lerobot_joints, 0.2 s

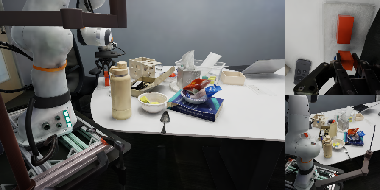R joints 7 26 24 -128 -15 161 -13, 485 329 85, 9 16 -98, -80 59 2, 28. Camera -233 -663 442, 68 62 -40, 67 -74 0
{"j1.pos": 6.8, "j2.pos": 25.7, "j3.pos": 24.2, "j4.pos": -128.5, "j5.pos": -15.5, "j6.pos": 161.2, "j7.pos": -12.6, "grip.pos": 33}

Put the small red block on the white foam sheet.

{"j1.pos": 10.1, "j2.pos": 28.0, "j3.pos": 20.7, "j4.pos": -127.0, "j5.pos": -18.1, "j6.pos": 162.5, "j7.pos": -9.5, "grip.pos": 0}
